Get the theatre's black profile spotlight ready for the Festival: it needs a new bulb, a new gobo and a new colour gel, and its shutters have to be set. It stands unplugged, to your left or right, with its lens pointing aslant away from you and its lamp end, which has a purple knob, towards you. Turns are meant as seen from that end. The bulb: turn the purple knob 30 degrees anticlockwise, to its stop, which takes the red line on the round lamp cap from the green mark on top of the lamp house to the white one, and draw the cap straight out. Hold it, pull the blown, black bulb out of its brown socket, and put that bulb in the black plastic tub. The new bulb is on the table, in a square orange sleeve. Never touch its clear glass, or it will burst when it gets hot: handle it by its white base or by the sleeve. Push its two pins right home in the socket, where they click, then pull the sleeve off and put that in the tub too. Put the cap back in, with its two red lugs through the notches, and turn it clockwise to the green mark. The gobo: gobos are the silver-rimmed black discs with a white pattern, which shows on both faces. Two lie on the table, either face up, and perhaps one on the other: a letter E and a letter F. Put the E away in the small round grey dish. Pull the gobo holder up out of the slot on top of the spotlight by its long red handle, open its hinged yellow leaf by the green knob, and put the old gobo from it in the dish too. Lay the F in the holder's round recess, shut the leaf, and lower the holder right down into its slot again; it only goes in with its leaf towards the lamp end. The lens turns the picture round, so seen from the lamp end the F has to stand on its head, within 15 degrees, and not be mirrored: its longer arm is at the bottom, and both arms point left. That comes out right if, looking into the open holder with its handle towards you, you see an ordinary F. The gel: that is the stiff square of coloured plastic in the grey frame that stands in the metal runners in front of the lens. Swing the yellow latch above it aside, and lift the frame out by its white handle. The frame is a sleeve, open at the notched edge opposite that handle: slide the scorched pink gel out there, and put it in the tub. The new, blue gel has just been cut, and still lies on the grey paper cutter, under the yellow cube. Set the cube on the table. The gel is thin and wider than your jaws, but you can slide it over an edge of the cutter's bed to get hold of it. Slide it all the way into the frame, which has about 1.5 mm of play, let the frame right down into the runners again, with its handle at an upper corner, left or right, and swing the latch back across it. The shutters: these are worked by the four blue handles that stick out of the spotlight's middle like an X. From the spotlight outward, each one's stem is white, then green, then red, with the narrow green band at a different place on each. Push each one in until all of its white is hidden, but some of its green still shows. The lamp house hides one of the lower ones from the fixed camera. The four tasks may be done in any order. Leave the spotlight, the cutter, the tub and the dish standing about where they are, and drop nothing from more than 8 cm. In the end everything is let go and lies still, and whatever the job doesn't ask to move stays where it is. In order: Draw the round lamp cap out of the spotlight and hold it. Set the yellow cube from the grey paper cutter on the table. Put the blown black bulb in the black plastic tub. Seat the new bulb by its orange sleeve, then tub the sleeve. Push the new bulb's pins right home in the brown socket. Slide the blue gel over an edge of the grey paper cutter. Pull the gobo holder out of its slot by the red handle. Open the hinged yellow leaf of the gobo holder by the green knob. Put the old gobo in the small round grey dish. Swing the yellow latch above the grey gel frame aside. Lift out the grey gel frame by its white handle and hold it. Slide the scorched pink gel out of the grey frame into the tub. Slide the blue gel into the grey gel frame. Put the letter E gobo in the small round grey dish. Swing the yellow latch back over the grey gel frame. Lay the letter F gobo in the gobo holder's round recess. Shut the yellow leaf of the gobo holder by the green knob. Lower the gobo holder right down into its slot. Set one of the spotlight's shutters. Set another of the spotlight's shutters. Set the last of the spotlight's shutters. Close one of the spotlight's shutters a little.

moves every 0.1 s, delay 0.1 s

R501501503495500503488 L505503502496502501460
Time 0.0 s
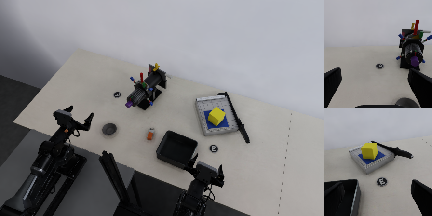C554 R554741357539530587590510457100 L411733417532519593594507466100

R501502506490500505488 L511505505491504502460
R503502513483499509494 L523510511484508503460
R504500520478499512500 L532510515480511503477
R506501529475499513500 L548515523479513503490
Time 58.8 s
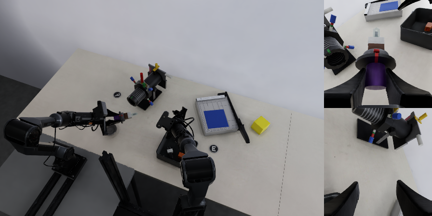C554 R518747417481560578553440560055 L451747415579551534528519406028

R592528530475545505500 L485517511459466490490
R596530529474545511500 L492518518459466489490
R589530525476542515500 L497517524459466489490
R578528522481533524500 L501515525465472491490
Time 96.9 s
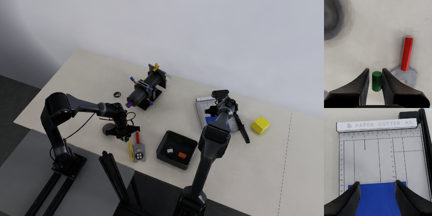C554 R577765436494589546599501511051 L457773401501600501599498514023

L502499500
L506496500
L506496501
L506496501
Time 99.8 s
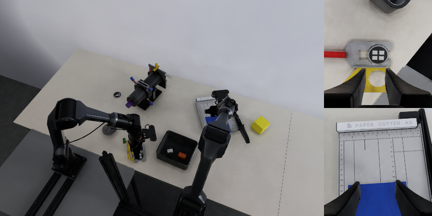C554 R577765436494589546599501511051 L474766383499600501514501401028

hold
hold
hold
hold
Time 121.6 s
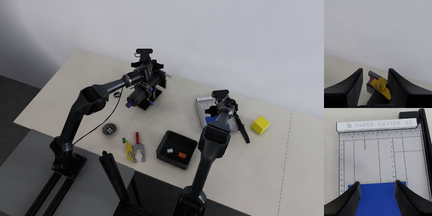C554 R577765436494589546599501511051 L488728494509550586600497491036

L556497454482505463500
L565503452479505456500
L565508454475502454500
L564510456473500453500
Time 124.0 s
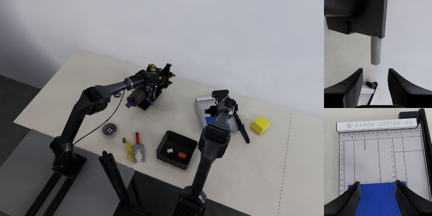C554 R577765436494589546599501511050 L518744477558560556535420549036

L498502507
L497505513
L497507517
L495507521
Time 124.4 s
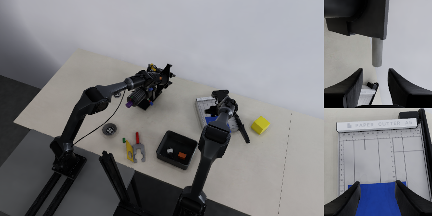C554 R577765436494589546599501511050 L519745478557560556536420548036

L495504518
L496502514
L498499508
L499497505
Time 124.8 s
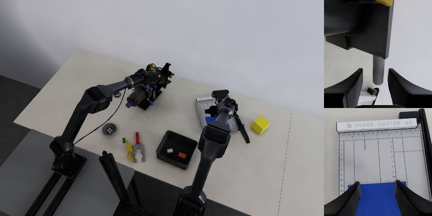C554 R577765436494589546599501511050 L517748483557560556536420548036

L499497503
L499497503
L499497503
L499497503
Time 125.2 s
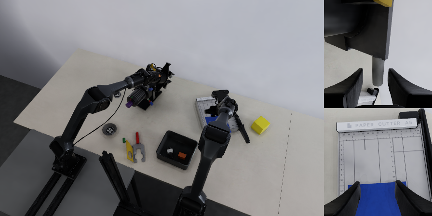C554 R577765436494589546599501511050 L518748483558560556536420548036

L498498502
L498499501
hold
hold
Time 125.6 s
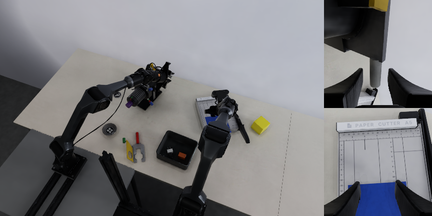C554 R577765436494589546599501511050 L517748484558559556536420548036

hold
hold
L500499500500500500464
L500499500500500500464
L500499500500500500478
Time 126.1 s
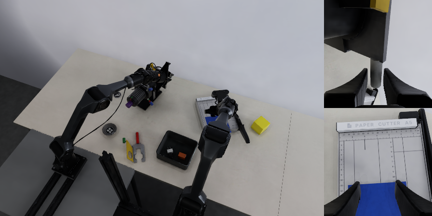C554 R577765436494589546599501511050 L517748484558560556536420548019

L500500500500500500487
L500499500501500500487
L500500500501500500487
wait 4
L501497500
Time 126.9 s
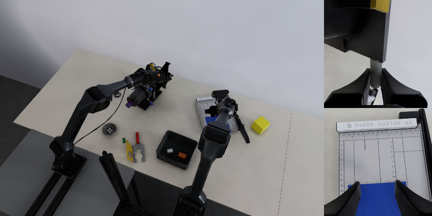C554 R577765436494589546599501511050 L517748484558560556535420548015

L501494499
L500487499
L500479499
L500469499
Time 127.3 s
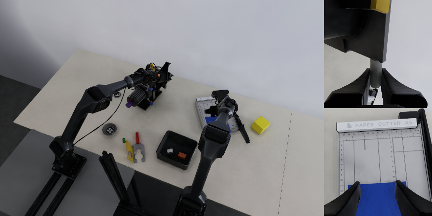C554 R577765436494589546599501511050 L517747484557560556535420549015

L500460498
L500454498502501499490
L500452498503501498490
L501455498507501496490
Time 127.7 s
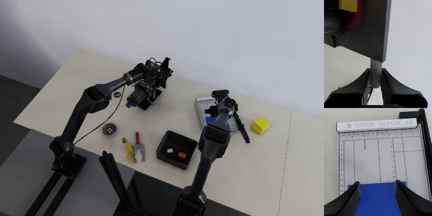C554 R577765436494589546599501511050 L517739484557560556535420549015

L501457498510501493490
L502463499511501492490
L502469500511501492490
L502478501508501495490
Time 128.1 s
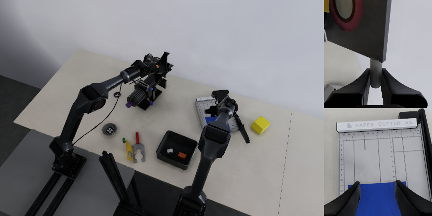C554 R577765436494589546599501511050 L516728484560552560530415543015

L503485500505501497490
L503488500503501498490
L502489499503501499490
L502489499503501499490
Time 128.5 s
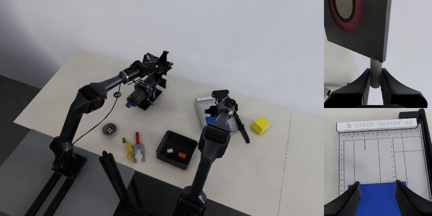C554 R577765436494589546599501511050 L516726485561549562529413540015

L502489499503501498490
L502490499
L502493499
L502497499
hold
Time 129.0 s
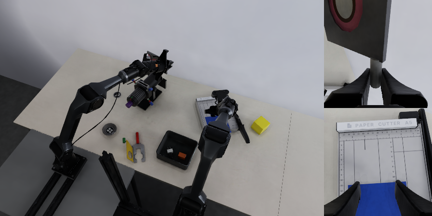C554 R577765436494589546599501511050 L517724485562546563527412538015

hold
hold
hold
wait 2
R491490497501500500476 L496497498506503505490
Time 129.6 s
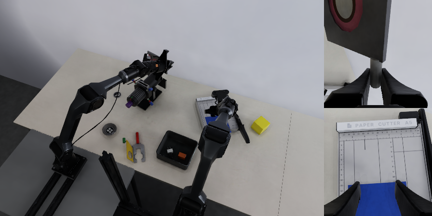C554 R577765436494589546599501511050 L517724484563546563527412538015

R481479495501500499476 L493494496513507510490
R465460490503500499487 L486489492525513518490
R452446488505500498500 L481484490535518523490
R444439486507499499500 L480482490536518524490
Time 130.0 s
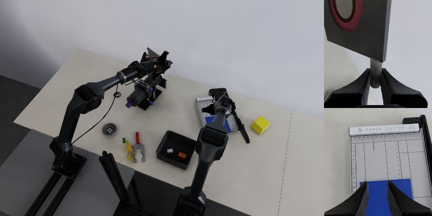C554 R570756434496588548599499511027 L514722482563544564541411520015

R442438484508499499500 L482482492534516522490
R443440483509499500500 L476479490541516525490
R443441482510498500500 L469476488549518530490
R443440483511498501500 L466474488552517531490
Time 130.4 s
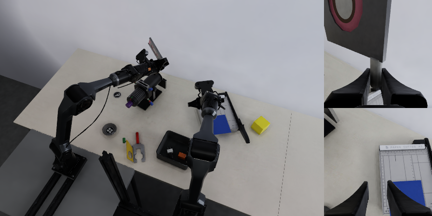C554 R551735430497582557599496512027 L509716477568534565563427473015

R443440483512497502500 L468472488551514530490
R443440483513497503500 L468472488548511526490
R444440483514496504500 L467473487546509525490
R444439483514496506500 L465473486546508524490
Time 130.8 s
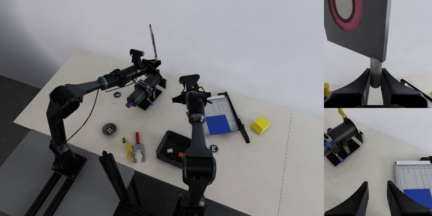C554 R532714425493572569599495515027 L499707472572520567569478431015

R444437484515495508500 L464471485547507525490
R444435485515495509500 L461469482548506524490
R444434485515494510500 L459467480549505523490
R444434485514494512500 L455464478548502521490
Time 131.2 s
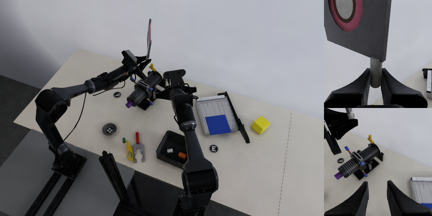C554 R512694420482558579598501521027 L487698466576504565560536428015

R445434484513493513500 L452462476548500520490
R444435484512493515500 L450461474545497517490
R444435484512493516500 L448461473542494515490
R444436485511493517500 L448461472535492511490
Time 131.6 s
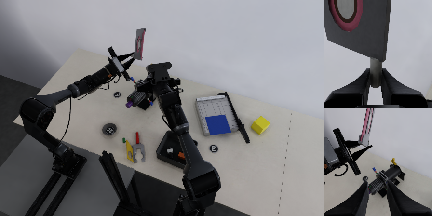C554 R493671415468541585595512530027 L472684458578486562545581461015

R443439487510493518500 L447462473531490508490
R453452491507494515500 L455469479522490504490
R462463494505495513500 L463477484515491502490
R478481498502497507500 L478489493506495500490
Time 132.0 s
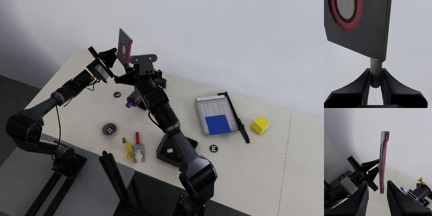C554 R475651410454523586588526540027 L456670449574471561538592498015

R489493501 L488499500
R496501503 L494504504497499499490
R498503504 L496506505496499498490
R498502504 L496505505496499498490
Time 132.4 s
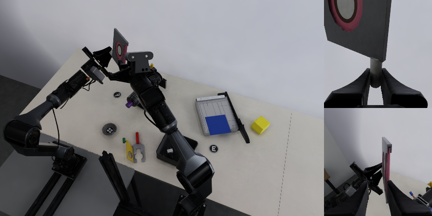C554 R471647409451519585586530542027 L453667447573468560537593505015

R498503504 L496505505495499498490
R499502503 L496504505496499497490
L497503505497499498490
L498502504
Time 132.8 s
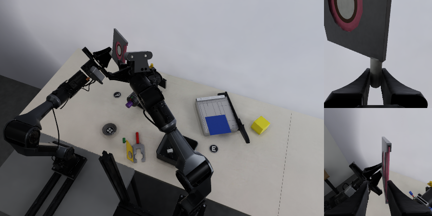C554 R471648410452520585586530542027 L453668447573469561537593503015

L499501503
L499502502
L499501502
hold
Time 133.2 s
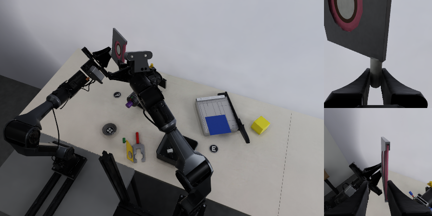C554 R471648410452520585586530542027 L452668448572468562538592503015

hold
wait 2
R501501503
R502502506
R502504511501500501500
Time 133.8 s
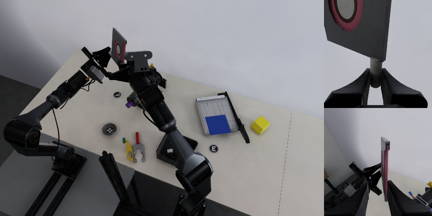C554 R471648410452520585586529542027 L452668448572469562538592502015

R504504516
R502504517
R500505517501499502500
R497504515
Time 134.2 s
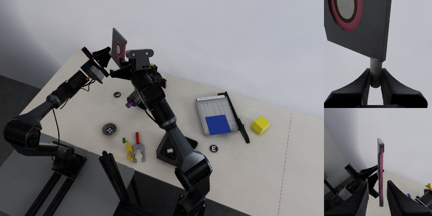C554 R472649414452520586586529542027 L452668448572469562538592502015

R495502514
R494502513
R495499512
R497497510
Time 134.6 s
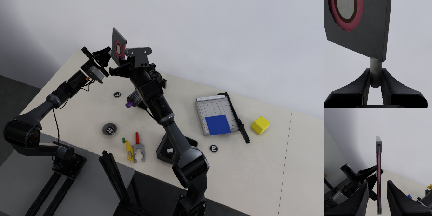C554 R470652419451520585586528542027 L452668448572469562538592502015

R498496508
R499496505
R500496503
R501496501
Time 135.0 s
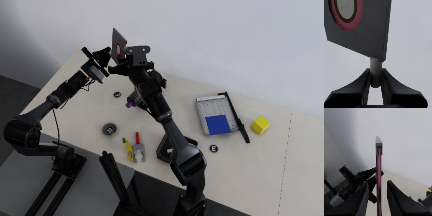C554 R469652421451520585586528542027 L452668448572469562538592502015

R501496501
R501496501
R501497501
R501498500
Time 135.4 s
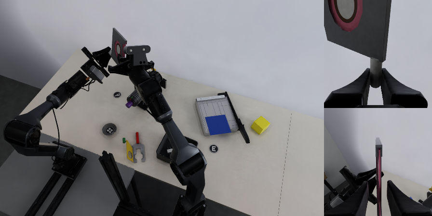C554 R469651421451519585586529543027 L452668448572469562538592502015

hold
hold
hold
hold
R500501500500501500473
